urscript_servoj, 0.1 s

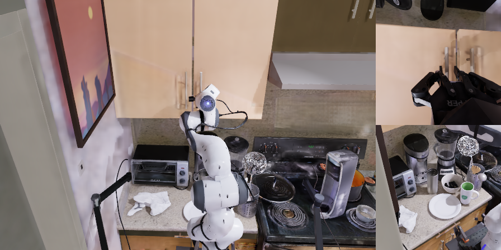R joints 5 -32 5 -119 0 157 1, 553 104 728, 93 13 -34, -14 99 0, 36. Camera -934 46 1397, 87 7 -49, 8 -100 0
servoj([0.0879, -0.5568, 0.0823, -2.0829, -0.0009, 2.7466, 0.0260])
rq_move(144)

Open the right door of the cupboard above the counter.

servoj([0.0884, -0.5546, 0.0756, -2.0756, -0.0018, 2.7474, 0.0165])
rq_move(254)
